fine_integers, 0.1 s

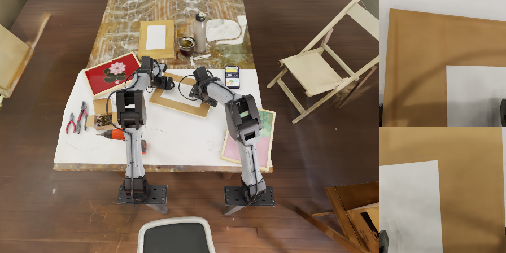R 484 -42 45, 42 3 -91, -35 -92 -19, 98. L 588 170 27, 46 -38 -80, -31 -92 26, 96. Camera -148 2 933, 46 3 -89, 2 -100 -2
48370,-4207,4527,-29006,5845,-6248,9820,58775,16993,2666,26786,-3279,7588,9573

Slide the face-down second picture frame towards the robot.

44899,-489,7891,-27423,6454,-5143,9790,55139,12671,2887,25454,-5150,6137,9466
